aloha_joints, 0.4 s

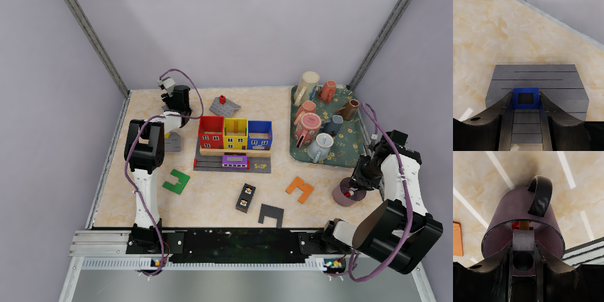R joints -30 71 52 -59 0 -1, 181 -410 91, 18 -10 -98, -50 -87 0, 22. L joints -10 132 92 13 -40 -22, 606 307 68, 78 52 -35, 57 -82 5, 24. Camera -110 21 863, 50 3 -87, 0 -100 -3
[-0.175, 2.305, 1.598, 0.227, -0.703, -0.381, 0.27, -0.526, 1.245, 0.909, -1.023, 0.002, -0.011, 0.24]

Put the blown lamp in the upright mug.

[-0.173, 2.311, 1.596, 0.207, -0.702, -0.382, 0.00, -0.528, 1.261, 0.872, -1.013, 0.003, -0.005, 0.00]
